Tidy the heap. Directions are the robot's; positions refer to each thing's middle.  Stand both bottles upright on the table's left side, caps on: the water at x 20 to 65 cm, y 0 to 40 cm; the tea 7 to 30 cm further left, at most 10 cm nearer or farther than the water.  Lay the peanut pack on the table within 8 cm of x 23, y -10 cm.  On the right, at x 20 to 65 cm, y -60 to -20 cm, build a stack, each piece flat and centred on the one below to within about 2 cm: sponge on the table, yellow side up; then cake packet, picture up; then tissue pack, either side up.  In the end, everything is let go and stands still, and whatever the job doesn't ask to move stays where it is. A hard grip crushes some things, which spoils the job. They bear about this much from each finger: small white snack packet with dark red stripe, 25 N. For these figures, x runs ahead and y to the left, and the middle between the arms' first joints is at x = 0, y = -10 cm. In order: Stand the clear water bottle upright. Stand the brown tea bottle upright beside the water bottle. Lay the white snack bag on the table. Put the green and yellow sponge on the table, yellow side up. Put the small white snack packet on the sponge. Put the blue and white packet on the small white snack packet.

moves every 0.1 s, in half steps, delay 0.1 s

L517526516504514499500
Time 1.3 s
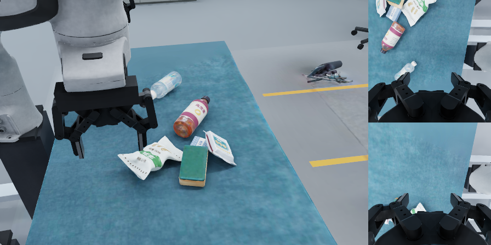C538 R473589338499600498403498477085e358503315 L449585461503600499402503478085e332503437

L533550531509526498500
L555590554515544497500
L568624571517556497500
L576646580520564500500
L582654582522568502500
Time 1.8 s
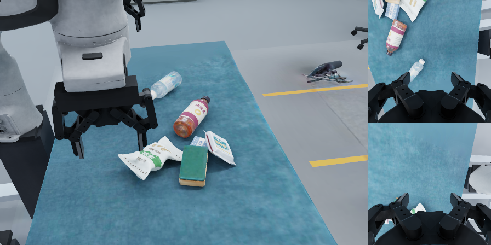C538 R473589338499600498403498477085e358503315 L457595469509599506400509499085e340500440

L584654580524570505500
L588652581523570507500
L586650580523568507500
L589648585525566507500
L575634572519548506500
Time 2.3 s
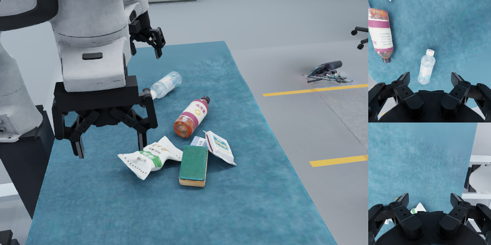C538 R473589338499600498403498477085e358503315 L471620482514598517409506541085e369495447

L560622557513532507500
L542584537507518505500
L528550524504512503500
L519522516502506500500
L512506513
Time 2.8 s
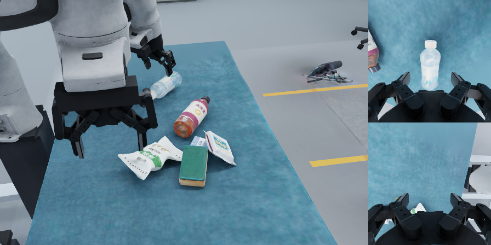C538 R473589338499600498403498477085e358503315 L479637489514597520417500556085e392499454

L506502511
L504504509
L502506509
L501506504
L502506502
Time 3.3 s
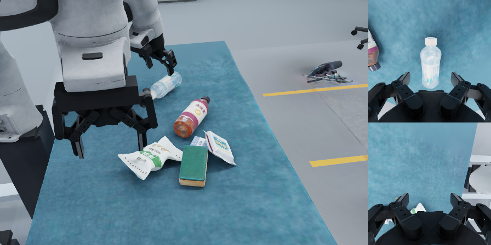C538 R473589338499600498403498477085e358503315 L480637491515597521418500557085e393499454

L502506500
hold
hold
hold
hold
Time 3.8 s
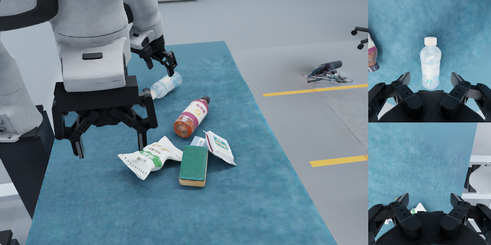C538 R473589338499600498403498477085e358503315 L480638491515597521418500557085e394500454

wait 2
L503522505
L508546512
L511572516
L516592522
L517590518
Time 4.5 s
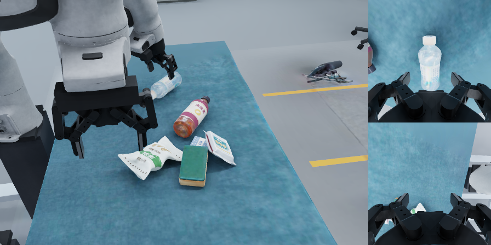C538 R473589338499600498403498477085e358503315 L481643493515597521419500559085e398502456

L520580514
L520566510
L521554508
L518534504
L514518501
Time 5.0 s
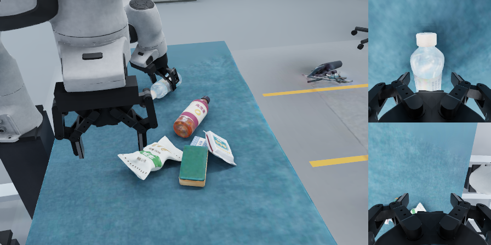C538 R473589338499600498403498477085e358503315 L482657496515597520419500559085e411509460

L511506498
L509498496
L507494495502496498460
L505492495502496498460
L504492493500496498460
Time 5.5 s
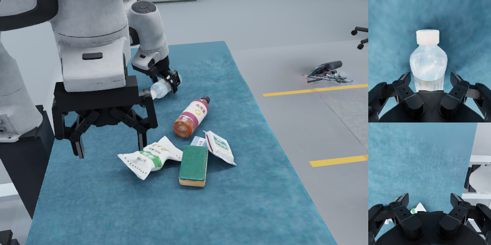C538 R473589338499600498403498477085e358503315 L483658496515597521419500558077e413510460

L501494494500498500460
L498494498500498500460
L498494500500498500460
L500494500500498500460
L500492500500498500460
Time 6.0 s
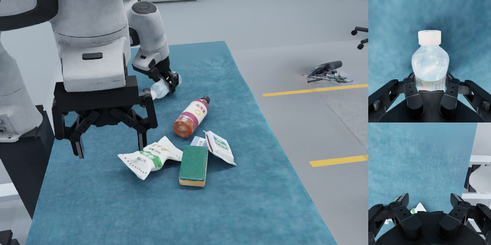C538 R473589338499600498403498477085e358503315 L483658496515597521418500558052e413510459

L500470500
L500446500
L498422500
L496400497
L493406496
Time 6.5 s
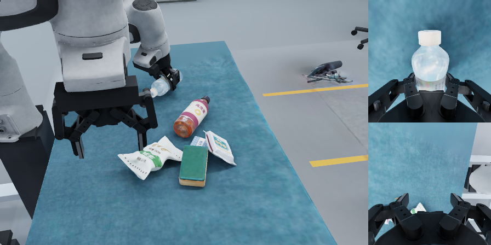C538 R473589338499600498403498477085e358503315 L485654496515596522418500557052e411508459

L487420495
L479446492
L477470491
L478484489
L482490490
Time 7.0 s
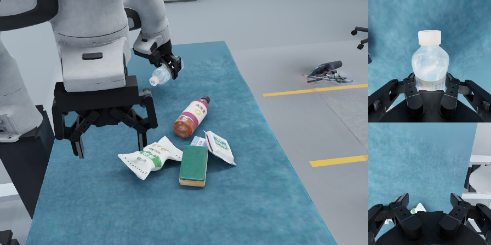C538 R473589338499600498403498477085e358503315 L486644497516596523417500556052e402503457

L484490491
L485488493
L487488495
L490488498
L494492499
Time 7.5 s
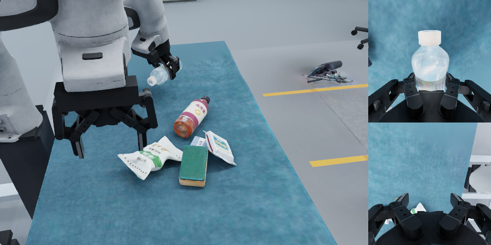C538 R473589338499600498403498477085e358503315 L484643496515597521418500557052e401503457

L498496498
hold
hold
L502504500
L502504502
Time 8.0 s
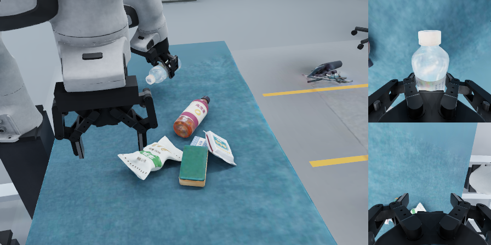C538 R473589338499600498403498477085e358503315 L483642495514597521418500557052e399502457

L502504502
L502504502
L502504502
L502504502
L504504503
L504504503
L504504503
L504502503
L504502503
L504500503
L504500503
L505500503
L510492502484494497490
L515486499470488496490
L516480499454484497490
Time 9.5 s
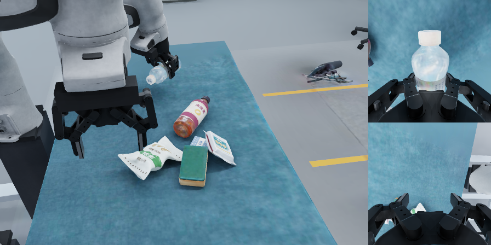C538 R473589338499600498403498477085e358503315 L484642495515597518417503555052e399502458

L513480498460488498490
L517472495449486498490
L522470490439482500490
L529466487427478500490
L536470493422478503490
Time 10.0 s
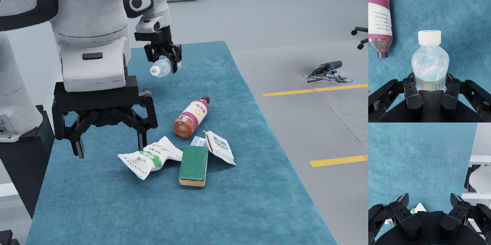C538 R473589338499600498403498477085e358503315 L485638495515598486410519539052e398503462

L540476496419476506490
L542488496418478510490
L544496494418480514490
L544504494416482520490
L544508494414482524490
